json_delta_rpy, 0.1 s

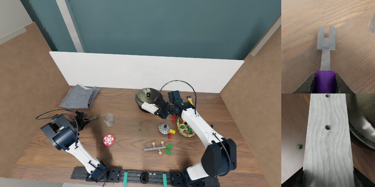R 356 -65 216, 36 54 -77, 83 -56 0, 44. L 334 461 63, 63 -47 -61, -60 -80 0, 20. Camera -84 45 882, 67 1 -74, 5 -100 2

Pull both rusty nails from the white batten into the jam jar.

{"right": {"position": {"x": 9.2, "y": -9.6, "z": 3.0}, "rotation": {"roll": -0.1, "pitch": 0.2, "yaw": -0.3}, "grip": 0.33}, "left": {"position": {"x": -0.1, "y": -0.4, "z": -7.4}, "rotation": {"roll": 0.1, "pitch": 0.2, "yaw": 0.0}, "grip": 0.06}}
